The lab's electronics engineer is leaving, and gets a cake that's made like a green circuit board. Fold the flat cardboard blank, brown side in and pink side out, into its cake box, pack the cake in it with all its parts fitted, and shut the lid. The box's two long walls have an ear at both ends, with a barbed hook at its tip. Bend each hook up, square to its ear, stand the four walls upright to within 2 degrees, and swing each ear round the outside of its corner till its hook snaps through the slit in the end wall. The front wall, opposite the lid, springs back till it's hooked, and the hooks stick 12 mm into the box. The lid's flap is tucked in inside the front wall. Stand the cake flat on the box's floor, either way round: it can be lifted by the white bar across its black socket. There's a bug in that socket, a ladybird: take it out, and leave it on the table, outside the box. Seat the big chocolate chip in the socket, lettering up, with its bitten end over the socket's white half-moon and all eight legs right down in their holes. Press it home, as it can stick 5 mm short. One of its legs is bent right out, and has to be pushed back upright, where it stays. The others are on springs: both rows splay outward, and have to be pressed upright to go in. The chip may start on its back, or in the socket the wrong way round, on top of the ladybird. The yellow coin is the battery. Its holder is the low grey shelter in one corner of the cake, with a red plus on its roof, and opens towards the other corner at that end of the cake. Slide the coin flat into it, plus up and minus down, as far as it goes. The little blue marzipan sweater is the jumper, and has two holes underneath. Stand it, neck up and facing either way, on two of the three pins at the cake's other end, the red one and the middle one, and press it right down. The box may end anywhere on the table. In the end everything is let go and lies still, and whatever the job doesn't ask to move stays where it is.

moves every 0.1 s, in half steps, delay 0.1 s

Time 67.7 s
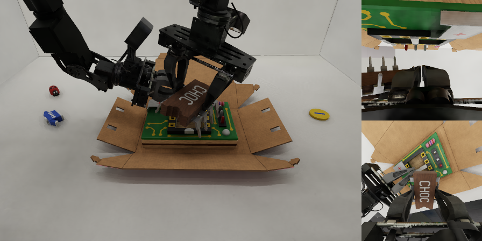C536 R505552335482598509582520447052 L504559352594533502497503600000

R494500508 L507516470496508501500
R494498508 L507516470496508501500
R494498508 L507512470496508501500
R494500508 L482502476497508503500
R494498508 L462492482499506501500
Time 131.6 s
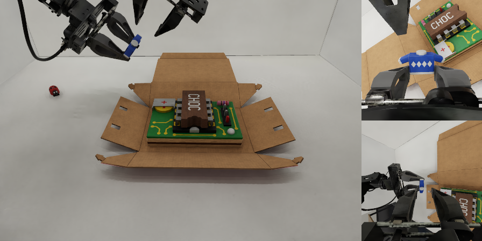C536 R483529371449577538583556497038 L475542375580561497469537412037

R504502501 L523490517486484486490
R504502501 L510494510494492492490
L500498503497498497490
R503504500 L496500499499500501490
L494502500
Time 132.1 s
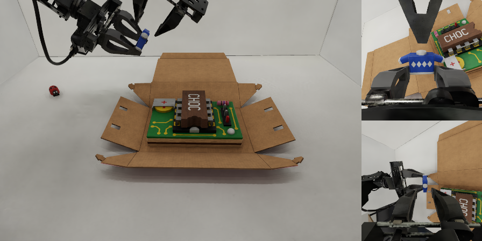C536 R483529371449577538583556498038 L478541377583556499477532408037

hold
R503502500 L497498503
R504504501 L497496503
hold
R503504500
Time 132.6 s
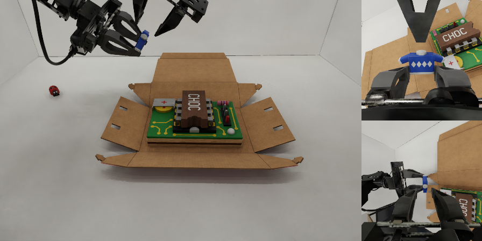C536 R483529371449577538583556498038 L477542376582557499477532408037

R504502501
R504504501
L497498503
R504502501
L499498504
R503502503
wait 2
R496510504499502499500 L500498503
R489518506 L499498501
R482528513
R476528516500502500500
R476526513
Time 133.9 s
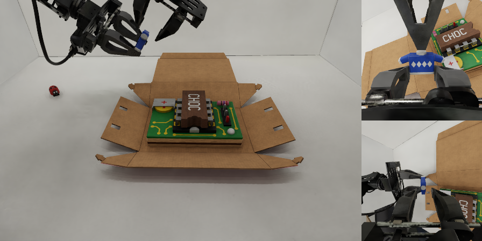C536 R482533372451578538584554497038 L477541376583556499477532408037

R475518508
R476518507
R479514507
R480512506
R482512504
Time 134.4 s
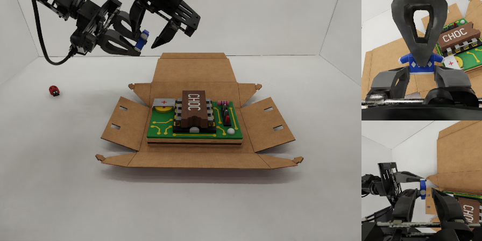C536 R480537374451578538584554497038 L477541377583556499477532408037

R482510507
R484504504499500501487
R487502501500500500487
R490500499500500503480
R494498497500500503486
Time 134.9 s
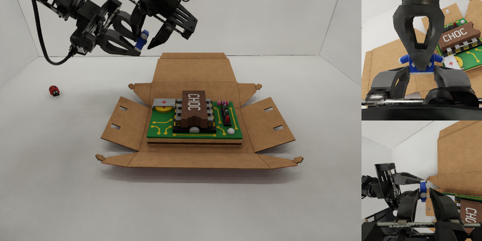C536 R478538375451578539584555496020 L477541377583556499477532408037

R494500497499500501480
R499502499499500499484
R499502499499500499485
R499500499500500500485
hold
hold
hold
R500504497
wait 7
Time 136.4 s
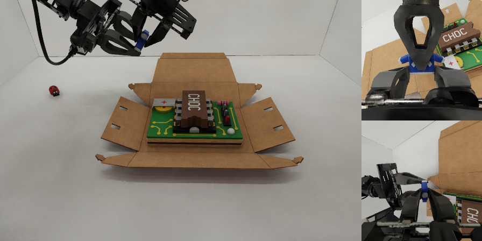C536 R478538375450578539583555496016 L477541377583556499477532408037

R497504497 L501500499499500499514
R494506497499496499490
R494502497 L501502499499500499521
R496502499 L501502499500502500512
R497498503 L484484501503502500507
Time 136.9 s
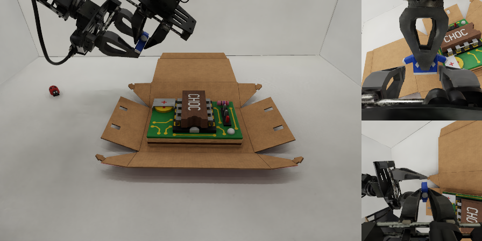C536 R478539374451579537584554497016 L477541377583556499478532408059

R497498506 L467464507
R497500503 L448464513514512506500
R496496504 L438474511524522513500
R511480500501502501490 L456498507541546521490
R525466494501504501490 L476514501551566528490
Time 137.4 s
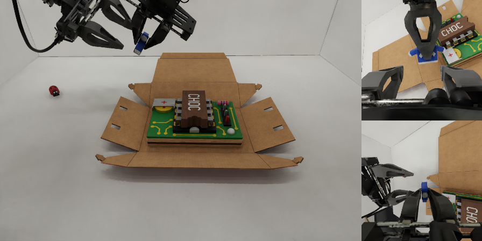C536 R478539374451579537584554497016 L468536379581559498468540414059

R558468479494502492490 L490524501557578531487
R585478466486498480490 L496526501558584530492
R615500459477496466490 L493530507557586528488
R629514453473494459490 L490530510555586527492
R634524448470492456490 L489532511552588527488
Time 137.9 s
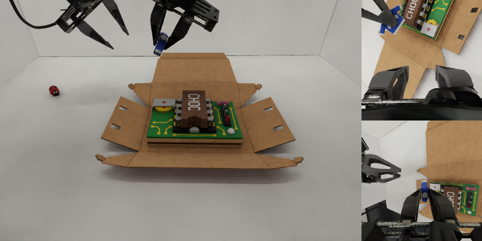C536 R495538364465590525593537494016 L464539380559580487420556478038

R639526444469492455490 L492530511551590525492
R636526444467492453490 L490530510548592525488
R634528442467492453490 L489528514547594527492
R603552456476494465490 L489528514544596527488
R572578470482496476490 L490528516541596527492
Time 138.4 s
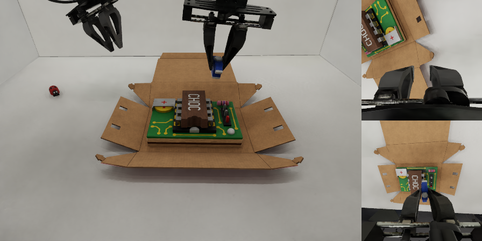C536 R522545351496600501600504496016 L460544383533594487424534555020

R540578486490498487490 L489526511537598525489
R521568496494500494490 L489522508535600527493
R511540500 L489522508530596527493
R508522503 L492520508528592528500
R500504506501502501490 L494514508520572523493
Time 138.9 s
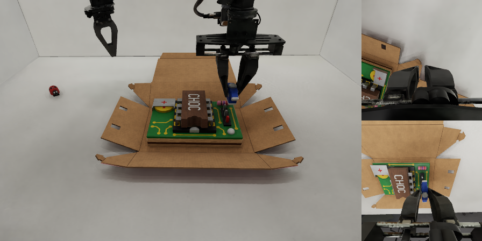C536 R526556349501600498600499497016 L456549385508600497480505598004

R494496511503500503490 L497510506514554517500
R497496508 L497506500507528510500
R500496508 L500504500504514507500
R500496508 L500510497500504503500
R500496508 L499514496497502503500
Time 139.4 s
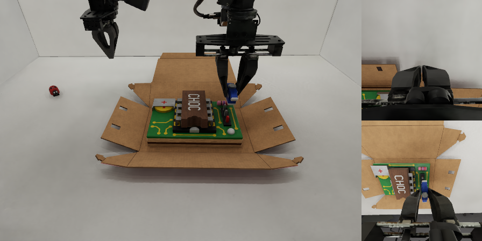C536 R526556349501600498600499497016 L455550386501600502501498600000

R500496508 L500516494
R500496508 L500514494
R500496508 L500512494
R499496510 L500512494
R500496508 L503512494
R500496508 L501510496
R500496508 L500512494
R500496508 L500512494
R499496510 L500512494
R500496508 L501510496
R500496508 L500512494
R500496508 L500512494
R500496508 L500512494
R500496508 L501510496
R500496508 L501510496
R500496508 L501512496
R499500504 L501512496
R496504501 L501512496
R494510494501502501490 L501512496
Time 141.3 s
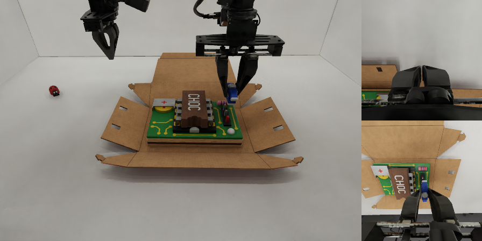C536 R525556349501600499600499497016 L455551386501600501501499600000

R494514489 L501510496
R496514487 L501512496
R496514487500504500490 L500512494
R499512490 L500512494
R499512490 L501510496
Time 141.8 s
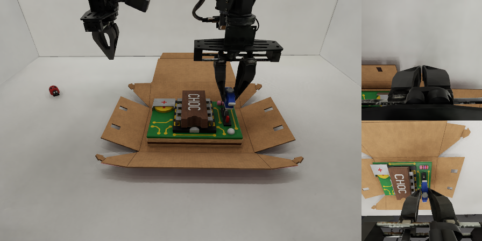C536 R524558347500600500600500496016 L455551386501600501501499600000

R497512489 L500510494
R497512492 L503510494
R500508494 L501510496
R501508496 L501506499
R501506496 L503506497
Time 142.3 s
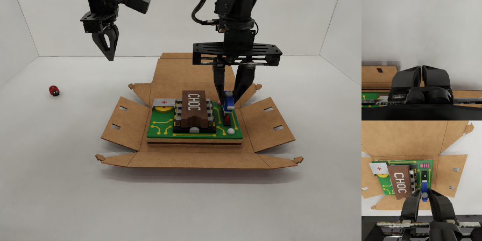C536 R524559346500600500600500496016 L455552386500600500502500600000

R503506497 L503504497
R500506500 L501504499
R501506499
R501506499
R501506499
R501506499
R500506497
R501506499
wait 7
R501504501500500497490
R503508500
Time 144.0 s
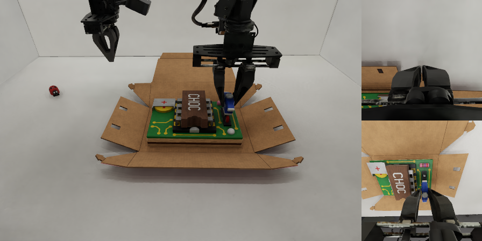C536 R524560345501600499600499495016 L455552386500600500502500600000

R501510501
R501512501
R500514500
R501516499
R500516500
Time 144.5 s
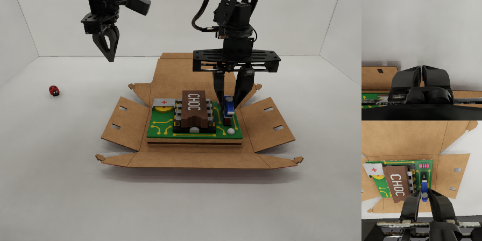C536 R524563346501600499600499495016 L455552386500600500502500600000

R501518499
R501514499
R501512499
R500514497
R500512497
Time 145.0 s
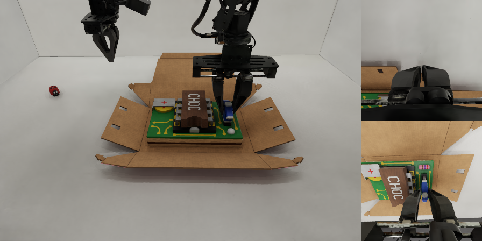C536 R524566346501600499600499496016 L455552386500600500502500600000

R501506499
R499504499
R500506497
R501504499
R503504497
R501504499
R500504497
R500504497
R503504497
R503504497
R501504499
R500504497
R501504499
R501504499
R500504497
R501504499
R501506499
R501504499
R503504497
R499510496
R499514496499500501490
R499520496
R499524496
R499522499
R500522497
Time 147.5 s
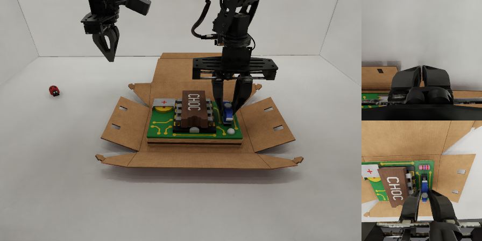C536 R524566346501600500600499496016 L455552386500600500502500600000

R499522496
R499522496
R497520497
R497520497
R499520496
R499522496
R499522496
R499520496
R499520496
R499520496
R500522494
R499520496
R499520496
R496508501500500503514 L500496500501500499500
R489494508503500503500 L499488501504498496500
R489488508503500503516 L499490501
R490480507501498501507 L500490503
R490462507 L497492503
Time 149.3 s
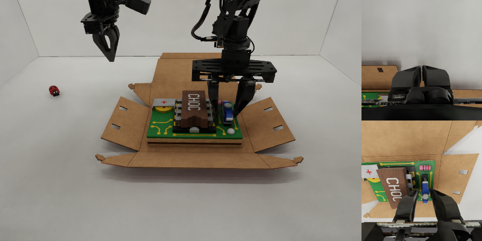C536 R524567346501600499600499495033 L455552386501600501502499600000

R492444508 L499494501
R499412516 L507528496499500501500
R507390521504500504500 L517564489
R534420545503460503493 L524586484
R561462569501422501493 L527586484
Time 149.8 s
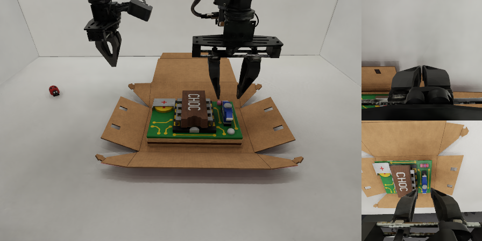C536 R525553348500600499600500505031 L457559385501600501502499600000

R579494588501402501488 L518554490
R586506595501398501491 L507526496
R588510596503398503488 L499508499
R586508598503398503492 L493502504
R585514591501396501491 L496502504
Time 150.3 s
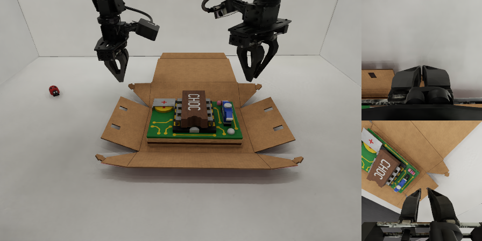C536 R543554366501600500563500578013 L459565384501600501502499600000

R582518588500396503494 L497502503
R571532574499412501490 L496500504
R561542567500430503494 L497500506
R537544542503462503500 L497500506
R516546524503486503500 L497500506
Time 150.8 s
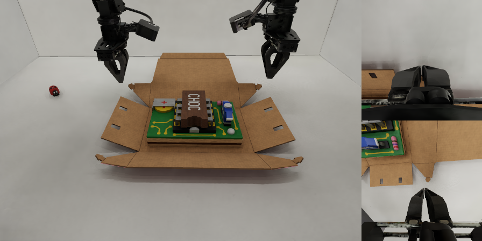C536 R558563380501600498504502600000 L459565384501600500502499600000

R506524514 L497500506
R501508510 L496500507
R501496507 L497500506
R501494507 L497500506
R501494507 L497500506
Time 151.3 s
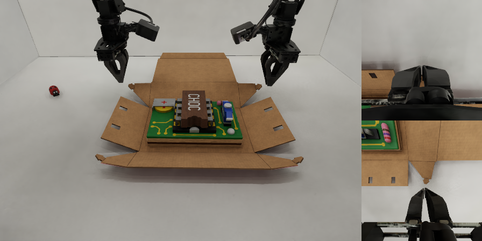C536 R558567381500600499503501600000 L459565384501600501502499600000

R501492507 L497500506
R501494507 L497500506
R503494508 L497500506
R503494506 L497500506
R503494506 L497500506
R503494506 L497500506
R501492507 L499500504
R501492507 L499500504
R503494514504500499500 L500506508501500501500
R503492523507498499500 L501512510
R503508514 L504522507
R503522503501500501500 L508530503
R496530499 L511534503
R493534496 L514536503
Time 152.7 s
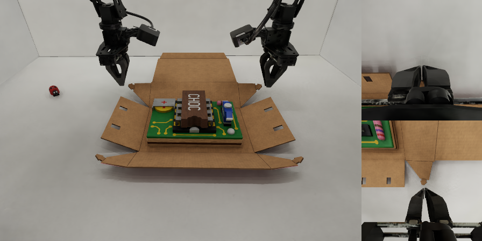C536 R558570382501600501502499600000 L459569385500600501502499600000

R483520503 L521526499
R475506508503500500500 L525514500
R469484511 L530492504
R469468514507498501500 L531480506503502500500
R472470511506498503500 L530480504
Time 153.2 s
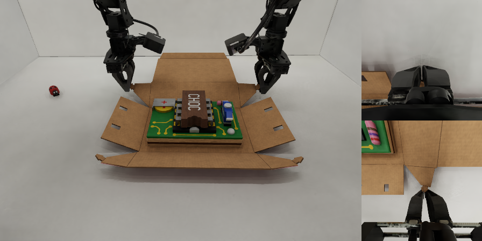C536 R555573382501600500503500600000 L463572384500600500502500600000

R470472510506498503500 L533482504
R472474508 L530488501
R473474510506500503500 L525492500
R479474510506500503500 L520496500
R482474513506500503500 L517498500
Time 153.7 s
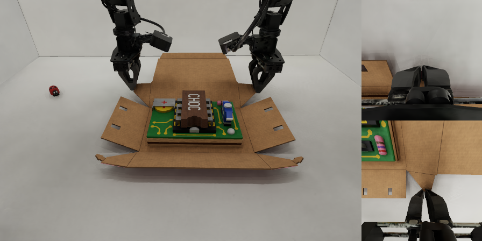C536 R551573381501600500502500600000 L467572384500600501502499600000

R486476514506500503500 L513496501
R487476516506500503500 L513496501
R500476508 L500490500500502500500
R513476504504500501500 L487486499
R530460507 L469470503
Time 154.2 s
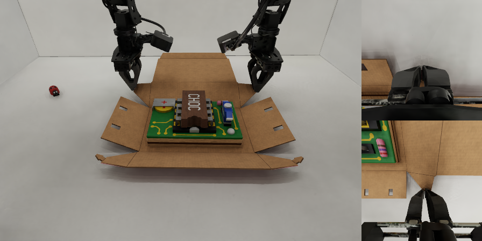C536 R551572381501600500502500600000 L467571384499600501503499600000

R547452507 L455456506
R547430490 L456440484
R540416466 L466428460
R516436419 L486448412
R501466383 L497476376
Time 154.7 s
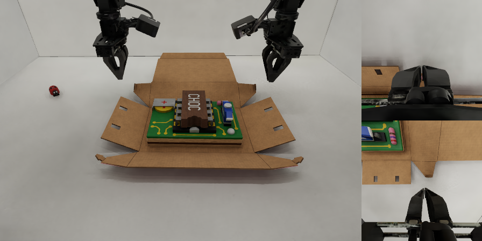C536 R558561375501600501503499600000 L459560378500600501502499600000

R494486361 L501498354
R492492356501498501500 L503504347
R496496352 L497508347
R499498352 L493508346
R497498353500498500500 L493508346496502501500
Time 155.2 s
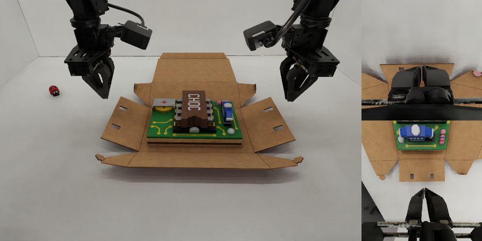C536 R558560347500600501503499600000 L459559350500600502502498600000

R497500350 L492510344
R499508363 L493516357
R500514376 L490522371
R504534417496498499500 L490538414496500504500
R504548453493498499500 L487554450494500506500
